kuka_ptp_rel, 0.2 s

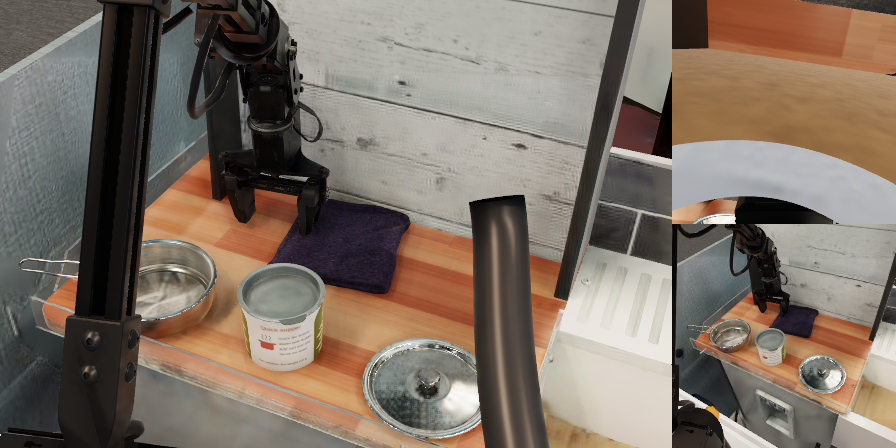R joints 20 36 1 0 51 10, 364 138 21, 4 0 -100, 18 -98 0, 49. Camera -146 -196 462, 70 38 -60, 47 -88 0

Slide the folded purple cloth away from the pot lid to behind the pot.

PTP_REL {A1 0.37, A2 -0.61, A3 -0.42, A4 0.00, A5 0.95, A6 0.42}
